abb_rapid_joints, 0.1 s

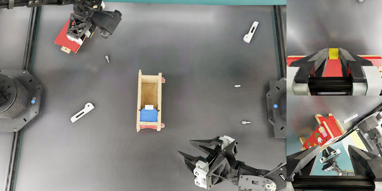R joints 45 2 39 -72 52 -24, -146 -99 125, 31 75 -58, -59 64 50, 49. L joints 44 9 28 -1 52 70, 238 214 41, -1 -1 -100, -91 42 1, 16. Camera -173 14 812, 25 2 -97, 3 -100 -1
T_ROB_R: MoveAbsJ [45.3,2.1,39.0,-72.4,52.3,-24.0], vmax, fine, tool0;
T_ROB_R: g_MoveTo 49.5;
T_ROB_L: MoveAbsJ [44.0,9.3,28.1,-1.4,52.4,70.0], vmax, fine, tool0;
T_ROB_L: g_MoveTo 15.7;

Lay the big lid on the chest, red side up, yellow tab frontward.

T_ROB_R: g_MoveTo 50.4;
T_ROB_L: MoveAbsJ [44.1,9.0,28.0,-1.6,52.4,70.1], vmax, fine, tool0;
T_ROB_L: g_MoveTo 0.0;
